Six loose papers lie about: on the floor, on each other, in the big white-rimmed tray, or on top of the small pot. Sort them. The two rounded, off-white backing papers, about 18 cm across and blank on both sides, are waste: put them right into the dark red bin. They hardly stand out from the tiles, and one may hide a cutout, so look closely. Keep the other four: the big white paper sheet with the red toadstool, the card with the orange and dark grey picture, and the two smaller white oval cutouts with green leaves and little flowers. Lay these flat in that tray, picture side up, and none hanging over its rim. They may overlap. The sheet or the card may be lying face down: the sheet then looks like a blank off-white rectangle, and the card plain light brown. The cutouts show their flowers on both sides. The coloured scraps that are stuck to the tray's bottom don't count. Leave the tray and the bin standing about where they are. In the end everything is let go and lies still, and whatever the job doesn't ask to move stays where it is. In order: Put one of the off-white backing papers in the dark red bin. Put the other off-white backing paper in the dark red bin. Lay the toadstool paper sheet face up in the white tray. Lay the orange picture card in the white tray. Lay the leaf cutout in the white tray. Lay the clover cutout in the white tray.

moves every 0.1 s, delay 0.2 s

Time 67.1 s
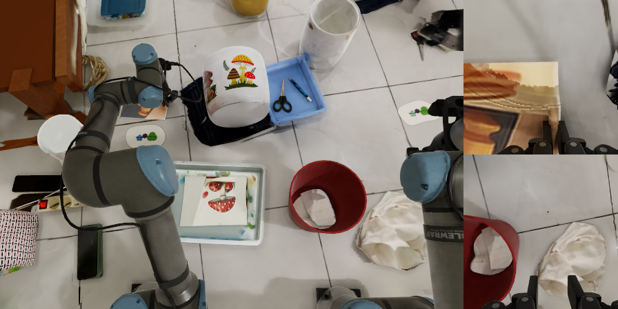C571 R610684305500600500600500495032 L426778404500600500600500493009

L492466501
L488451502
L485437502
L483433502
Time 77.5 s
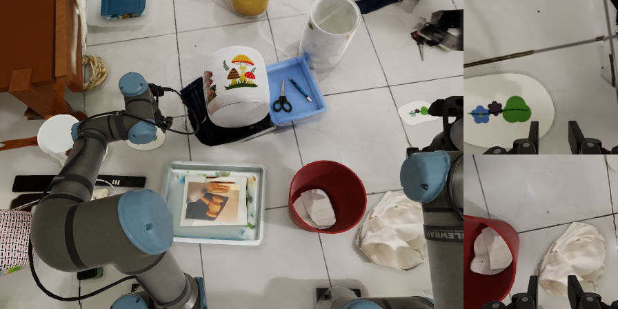C571 R610684305500600500600500495032 L426765368500600501600500495031

hold
hold
L500506500
L500512499
L500520499499499500500
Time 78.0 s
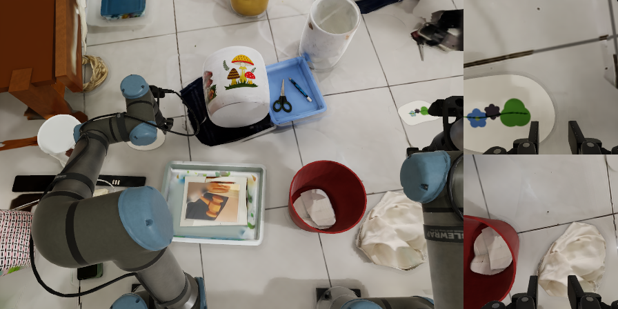C571 R610684305500600500600500495032 L426767368500600500600500495031

L501524498
L501523498
L501519498
L501512499
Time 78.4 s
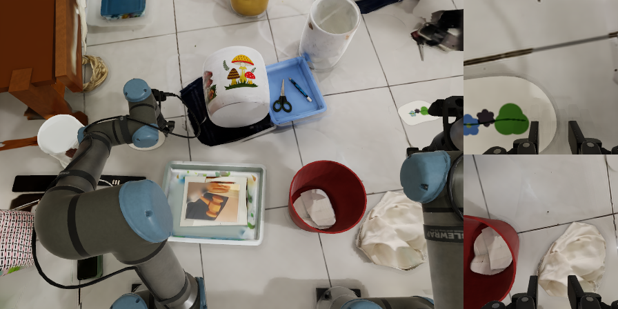C571 R610684305500600500600500495032 L426774368500600500600500496031

L501508499
L501504499
L500502499
hold
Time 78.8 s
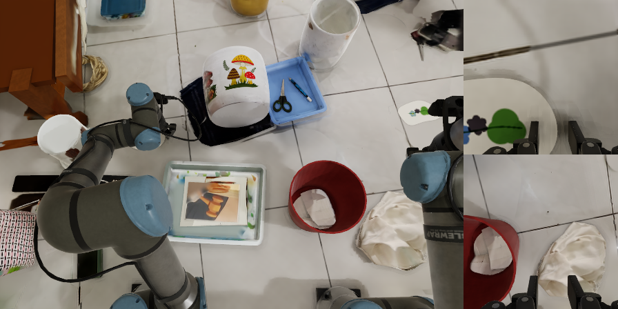C571 R610684305500600500600500495032 L426778367500600500600500496031

hold
L500501500500499500468
L500501500500499500468
L500501500500499500470
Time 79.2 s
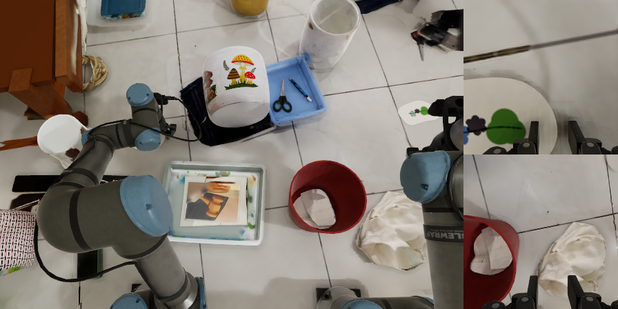C571 R610684305500600500600500495032 L426778367500600500600500496031

L501501499500500500485
L500500499500500500490
L500500499500500500490
L500500499500500500490
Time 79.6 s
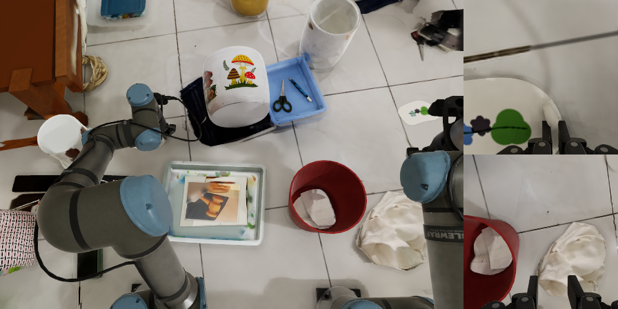C571 R610684305500600500600500495032 L426778367500600500600500497010

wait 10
L499493500
L497487500
L494471500
L490459502
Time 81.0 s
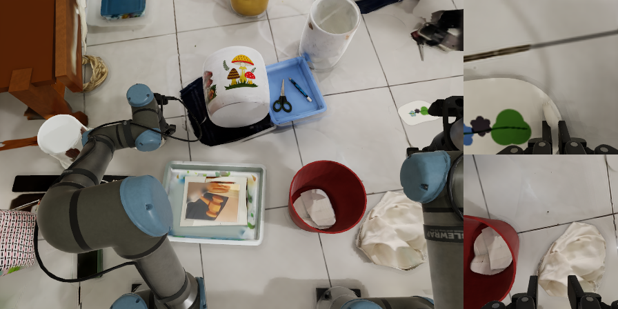C571 R610684305500600500600500495032 L426778367500600500600500497010

L487446502
L486443502
L484437502
L483436502
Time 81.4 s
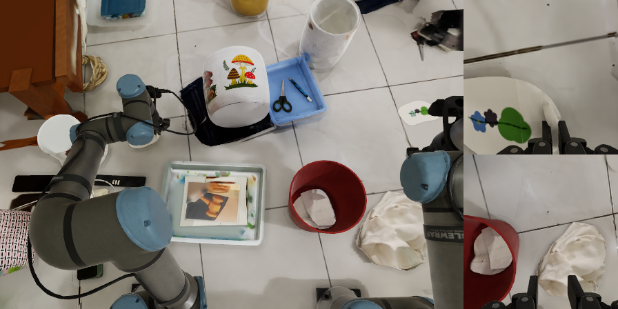C571 R610684305500600500600500495032 L423763367500600499600500497010

L483440502
L486446502
L490462501
L493473501
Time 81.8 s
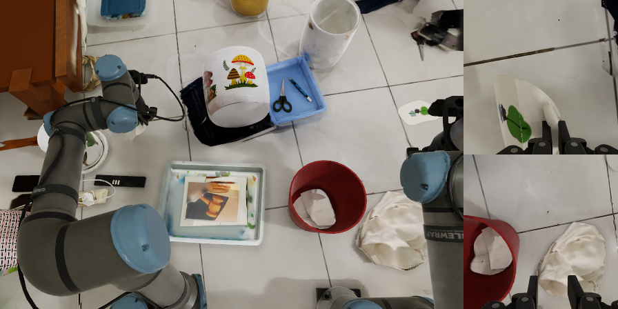C571 R610684305500600500600500495032 L417742367500600499600500497010

L496488500
L498493501
L499498501
L499498501
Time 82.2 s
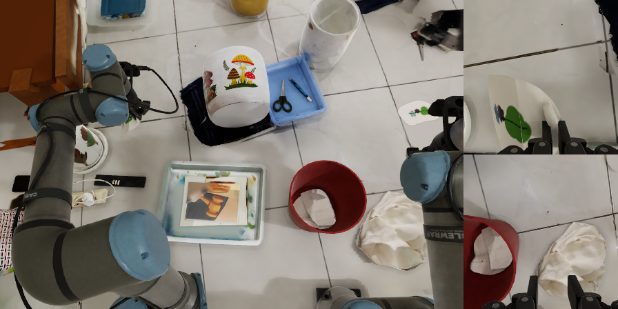C571 R610684305500600500600500495032 L415734367500600500600500497010

L499498501
hold
hold
hold
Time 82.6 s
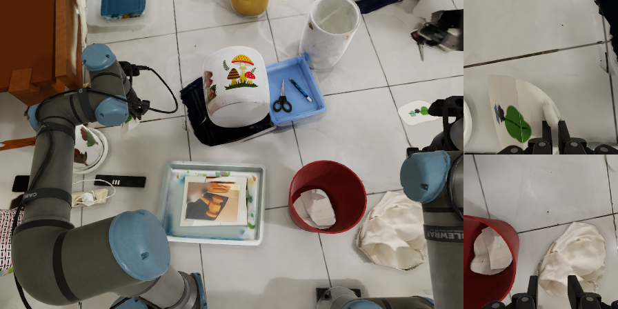C571 R610684305500600500600500495032 L415733368500600500600500497010

hold
hold
hold
hold
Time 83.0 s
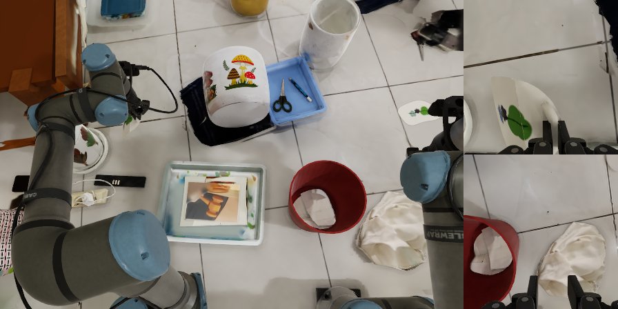C571 R610684305500600500600500495032 L415733368500600500600500497009

hold
hold
hold
hold
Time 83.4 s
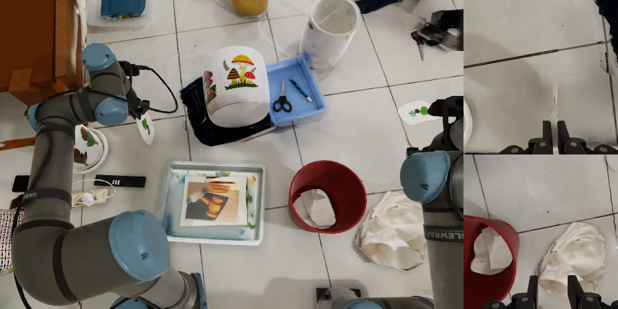C571 R610684305500600500600500495032 L415733368500600500600500497009

L502493494
L503486488
L507472471500501500492
L510464459
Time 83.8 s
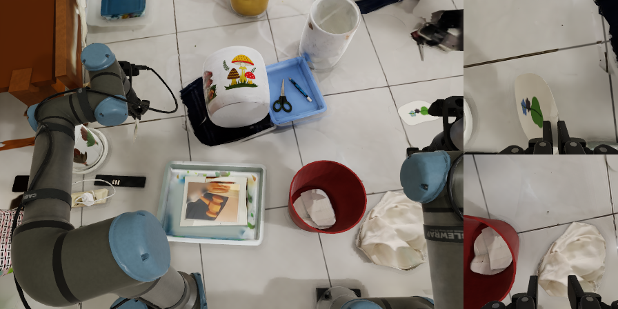C571 R610684305500600500600500495032 L415732367500600500600500497009

L515471442
L517485434500501500492
L518498428
L518499429500502500492
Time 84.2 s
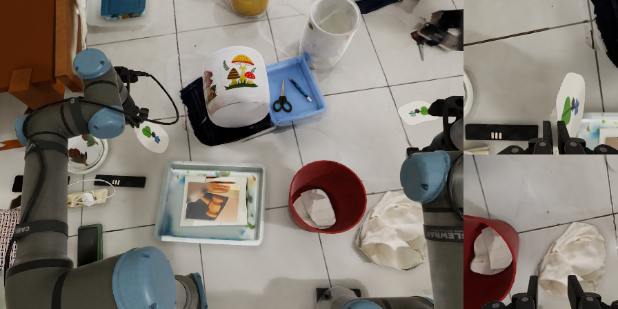C571 R610684305500600500600500495032 L420721351500600500600500496009

L518501428
L518501427500502500492
L518502428
L518503428500502500492
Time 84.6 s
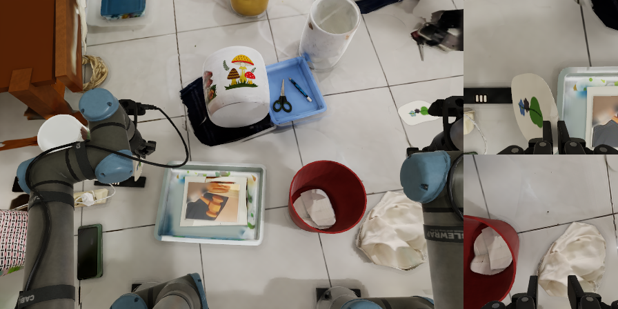C571 R610684305500600500600500495032 L427720325500600500600500494009

L525513441
L531522454
L540530476
L544530487
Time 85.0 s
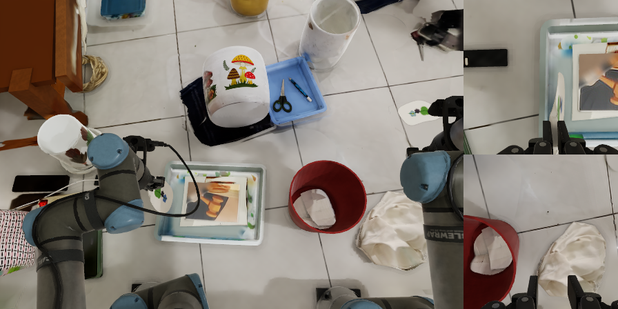C571 R610684305500600500600500495032 L436723302500600500600500493009

L549528495
L551526494
L549528494
L547532494
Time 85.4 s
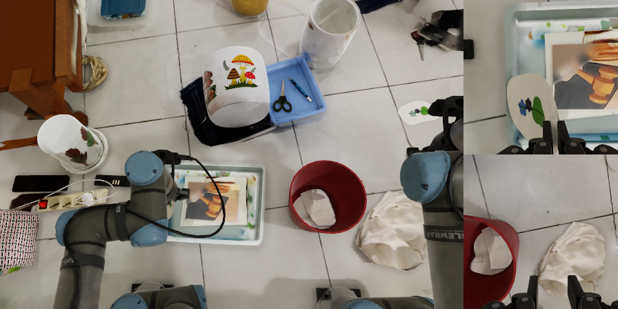C571 R610684305500600500600500495032 L452733297500600500600500493009

L544536494
L543537494
L542539494
L541539494
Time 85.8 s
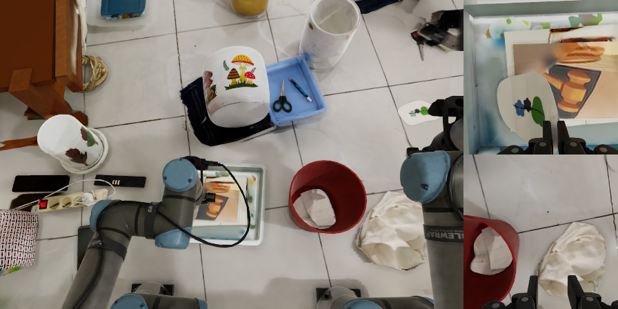C571 R610684305500600500600500495032 L468744296500600500600500493009

L541538495
L539537495
L535532495
L530527495
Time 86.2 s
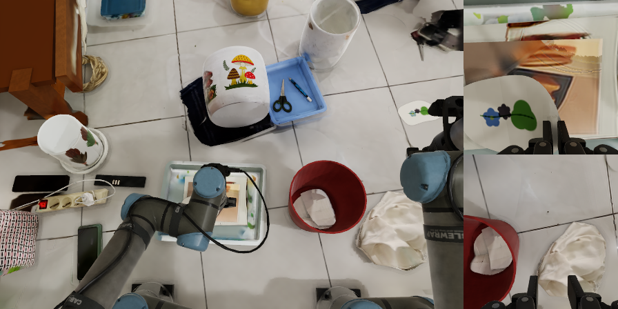C571 R610684305500600500600500495032 L483757295500600500600500493009

L524519496
L519515497
L513510498
L509508498
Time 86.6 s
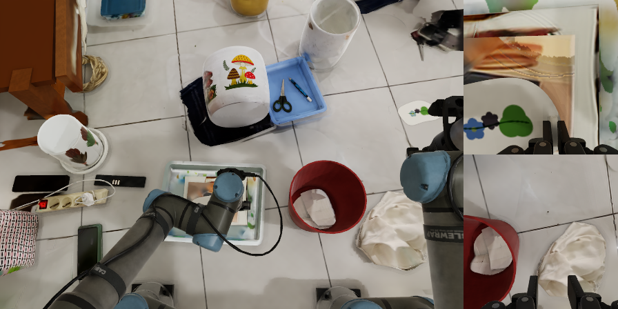C571 R610684305500600500600500495032 L493766294500600500600500493009

L505504499
L502502499
hold
hold
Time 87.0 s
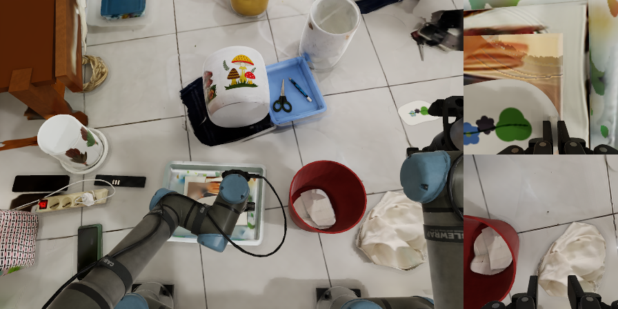C571 R610684305500600500600500495032 L496768294500600500600500493009

R505505506500498500500 L501501500500500500523
R509511512500497500500 L501501500500500500523
R521525527500493500500 L501500500500500500523
R529536537500492500500 L500500500500500500513
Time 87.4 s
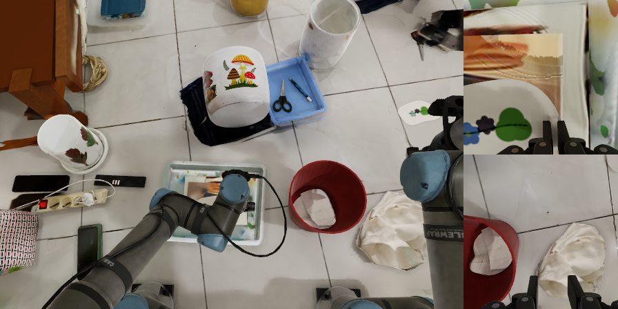C571 R610685306500600500600500496032 L496768294500600500600500493014

R536545546500489500500 L500491500
R536546548500489500500 L500482499
R537546549500489500500 L497458500
R538545549500489500500 L494443501
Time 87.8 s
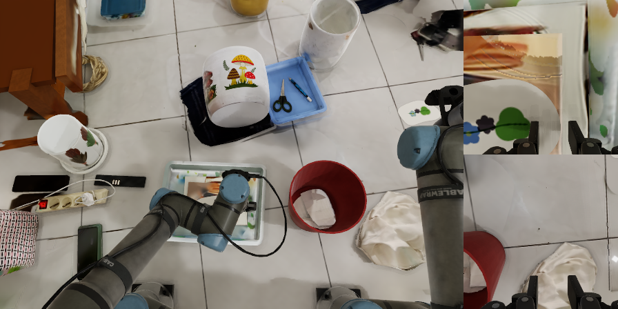C571 R620698320500600500600500507031 L496767294500600500600500493031

R538546549500489500500 L477435505
R537546549500489499500 L461441508
R537546549500489499500 L447446510
R538546549500489500500 L445448511
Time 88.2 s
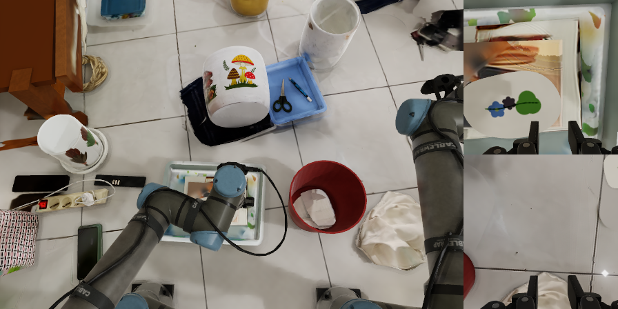C571 R632714338500600500598500521032 L492748294500600500600500493031

R538546549499489500500 L444449510
R538546550500489500500 L444449510
R537546549500489500500 L444449510
R538546549500489500500 L444449511500499500500
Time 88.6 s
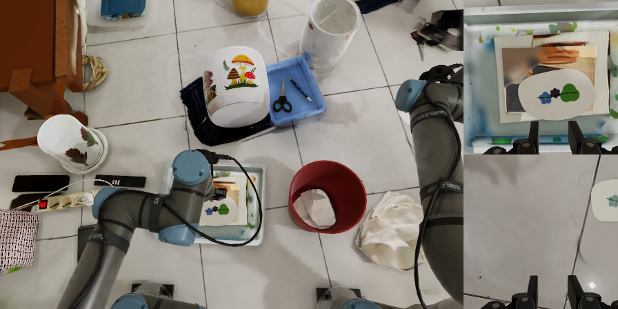C571 R645731356500600500594500535032 L472729297500600500600500493031

R536548548500490500500 L444449511
R536550547500490500500 L443449510
R525554531500493500500 L443450510
R514555517500496500500 L443449510
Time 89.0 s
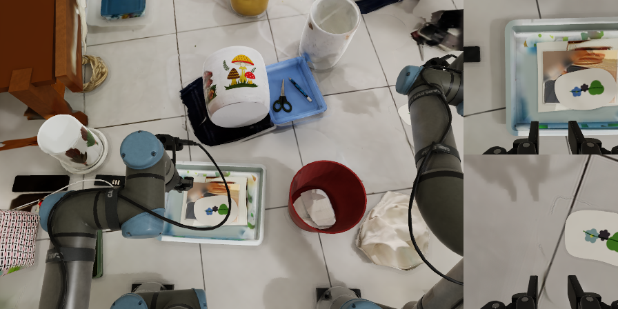C571 R658748375500600500588500547032 L452710300500600500600500493031

R504543503 L444449510
R502531501 L444449510500499500500
R501514499 L449455509
R501508499 L454459508
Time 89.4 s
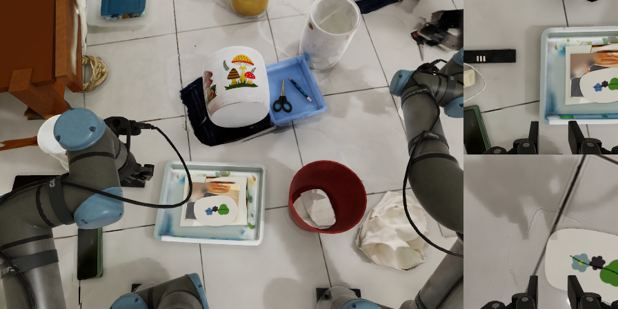C571 R662765381500600500586500551032 L431691303500600500600500493031

R501502499 L468472505
R501502499 L478481504
L491493501
L495497501
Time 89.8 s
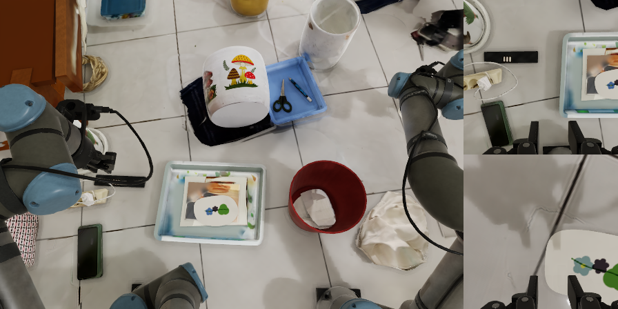C571 R662767381500600500586500551031 L416678306500600500600500494031

hold
hold
R500505499
R500510499
R500518499500499500500
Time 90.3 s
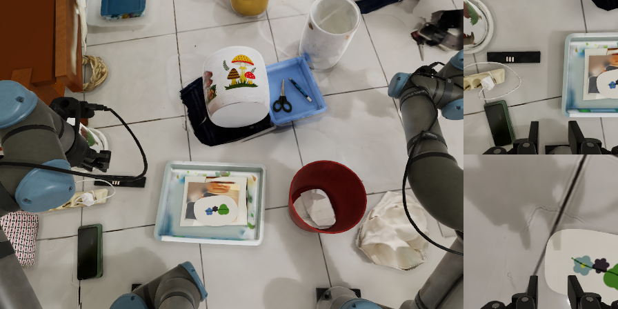C571 R663767381500600500586500551031 L415677306500600500600500494031

R500522499
R500521499
R500517499500499500500
R500511499
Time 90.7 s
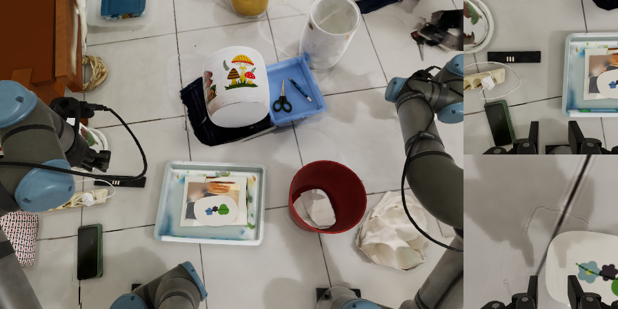C571 R663774381500600500585500552031 L414677306500600500600500494031

R500508499
R500503500
hold
hold
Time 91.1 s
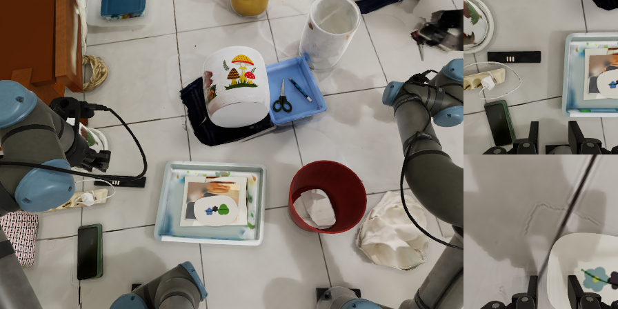C571 R663778380500600500585500553031 L414677306500600500600500494031

hold
R500500500500500500468
R500500500500500500468
R500500500500500500469
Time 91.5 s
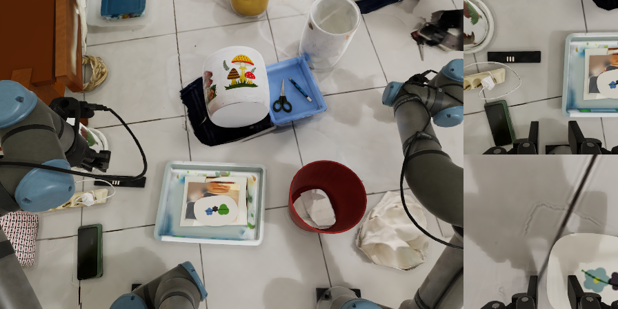C571 R663778380500600500585500553031 L414677306500600500600500494031

R500499500500500500482
R500499500500500500492
R500500500500500500492
R500499500500500500492
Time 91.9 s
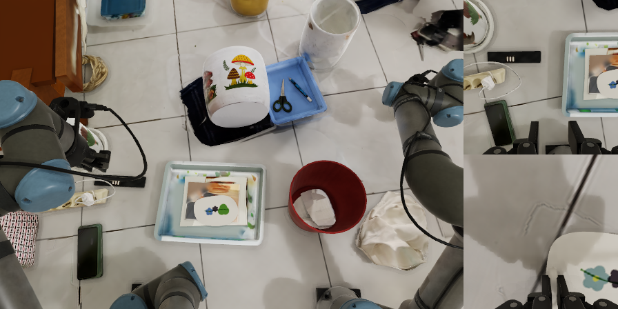C571 R663778380500600500585500553008 L414677306500600500600500494031

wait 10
R501493501
R503485502
R507466504
R510452506
R513436508
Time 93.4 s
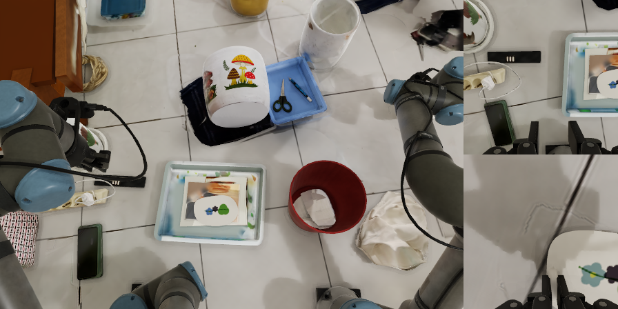C571 R663774381500600500585500553008 L414677306500600500600500494031

R515430509
R516432508
R515438508
R510458505
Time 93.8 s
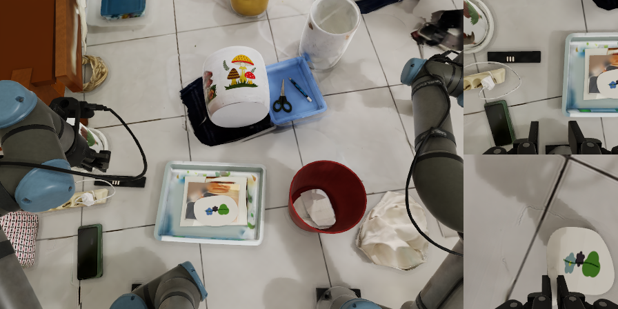C571 R668752384500600500585500553008 L414677306500600500600500494031

R507472504
R503492501
R502498501
R500504500
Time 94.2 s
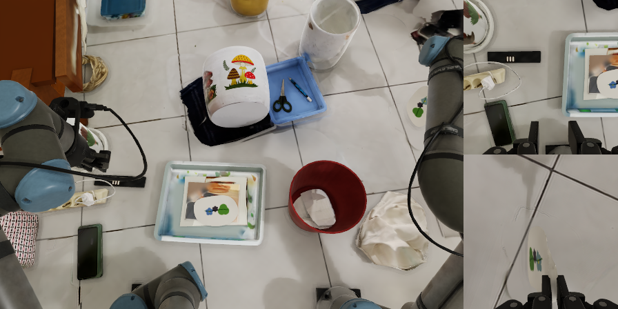C571 R671736386500600500585500553008 L414677306500600500600500494031

R500503500
R500503500
R500503500
R500503500
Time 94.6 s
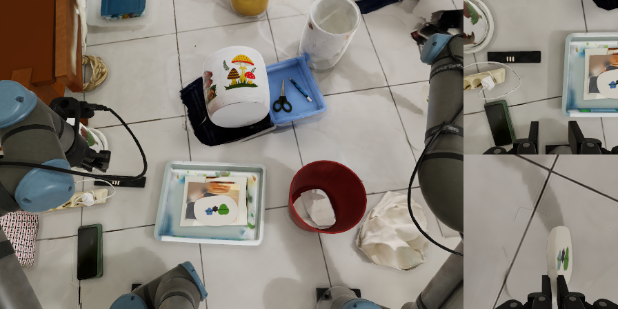C571 R671736386500600500585500553008 L414677306500600500600500494031

hold
hold
hold
hold
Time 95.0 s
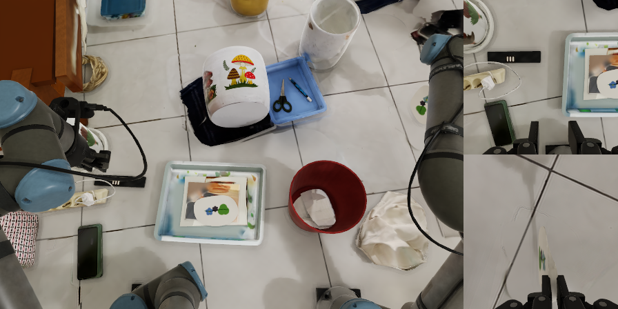C571 R671736386500600500585500553008 L414677306500600500600500494031

hold
hold
hold
hold
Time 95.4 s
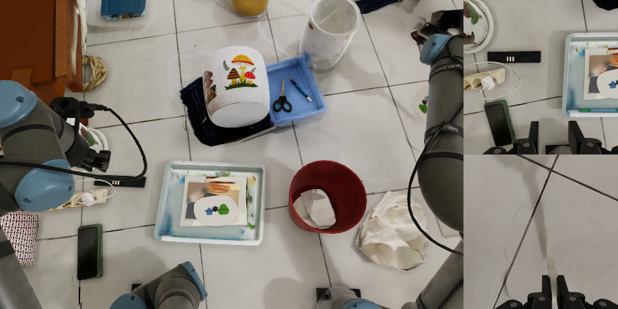C571 R671736386500600500585500553008 L414677306500600500600500494031

hold
hold
hold
hold
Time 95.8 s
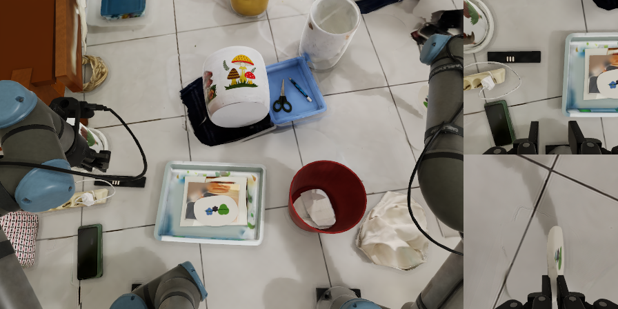C571 R671736386500600500585500553008 L414677306500600500600500494031

hold
R494493498
R488487495
R471470489
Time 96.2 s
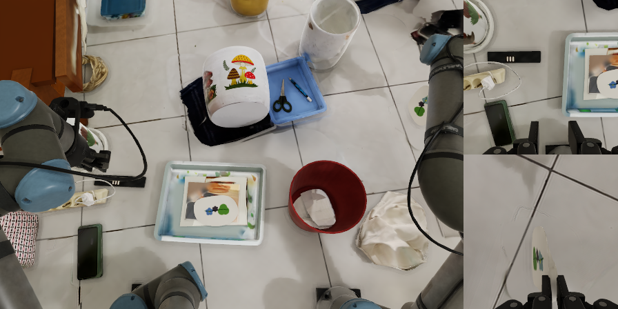C571 R671736386500600500585500553008 L414677306500600500600500494031

R459457485500502500492
R445454480
R440459478500503500492
R435465476
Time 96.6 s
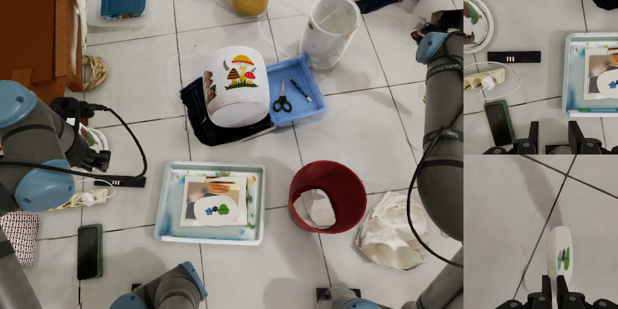C571 R661726381500600499585500552008 L414677306500600500600500494031

R434465476501502500492
R434468475501502500492
R434467475
R434467476500502500492
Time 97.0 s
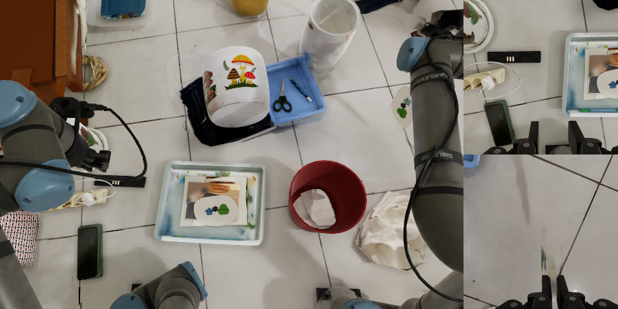C571 R638714372500600499587500550008 L414677306500600500600500494031

R434467476500502500492
R434468475500503500492
R434468475
R433467475500502500492
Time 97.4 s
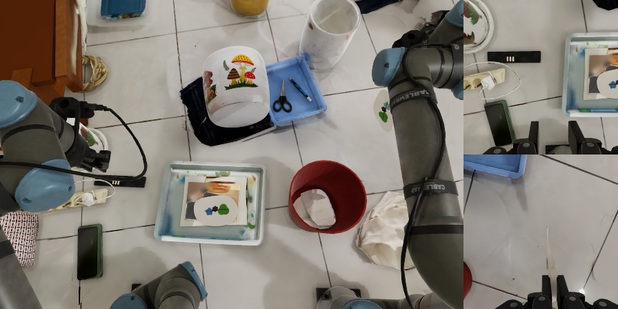C571 R615703363500600499588500547008 L414677306500600500600500494031

R433467475501502500492
R434468475
R434469474501502500492
R433472474500502500492
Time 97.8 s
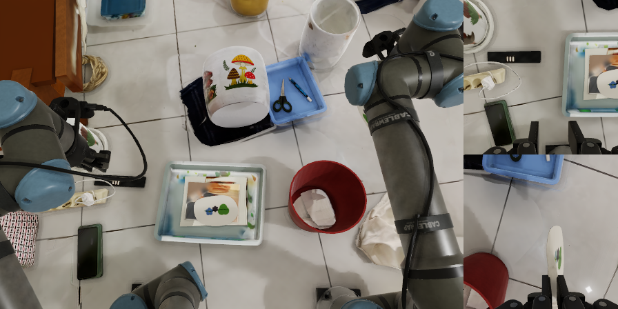C571 R591692353500600500589500545008 L414677306500600500600500494031

R431475473500503501492
R430483474
R429489473500502500492
R429496472500502500492
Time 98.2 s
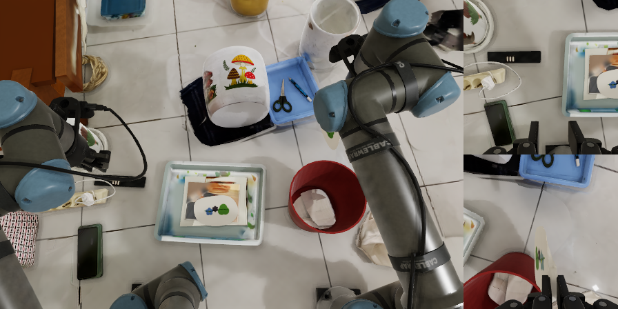C571 R567683343500600500591500543008 L414677306500600500600500494031

R429499472
R434514474500503500492
R437527476
R453548482500503500492
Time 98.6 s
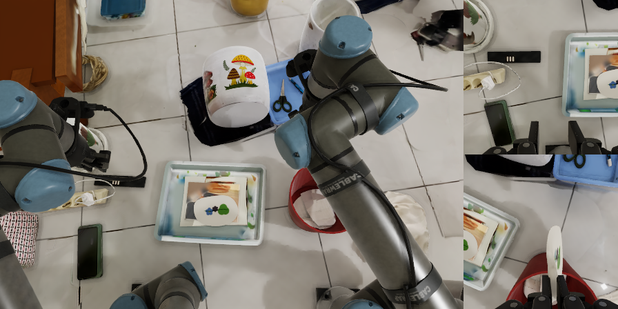C571 R542682333500600500592500540008 L414677306500600500600500494031

R465559487
R477569490500503501492
R479570491
R477568491500502500492
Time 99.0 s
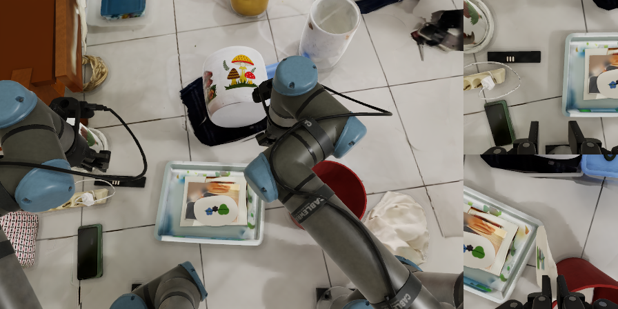C571 R526700326500600500593500538008 L414677306500600500600500494031

R473564490500501500492
R464550487
R458539485
R452528484
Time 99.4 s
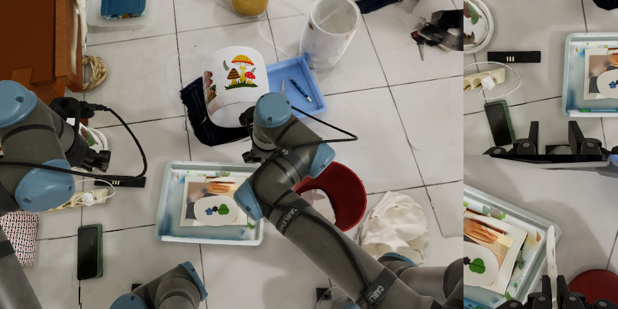C571 R517724323500600500593500535008 L414677306500600500600500494031

R452526484
R451525483
R452526483
R455530484
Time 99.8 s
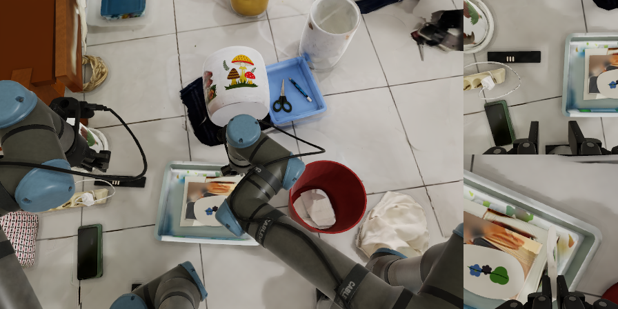C571 R501735317500600500594500535008 L414677306500600500600500494031

R458535486
R459538486
R459538486
R460537486
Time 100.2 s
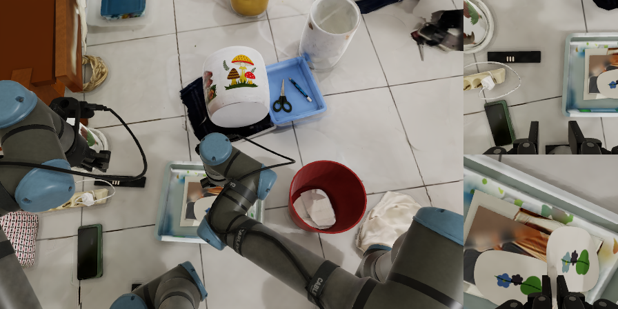C571 R485747311500600500594500535008 L414677306500600500600500494031

R461536486
R465530488
R468524489
R475517492
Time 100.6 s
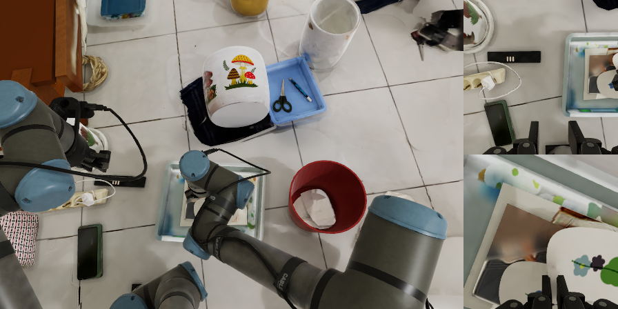C571 R471760305500600500594500535008 L414677306500600500600500494031

R479513493
R486507496
R490505497
R495501499
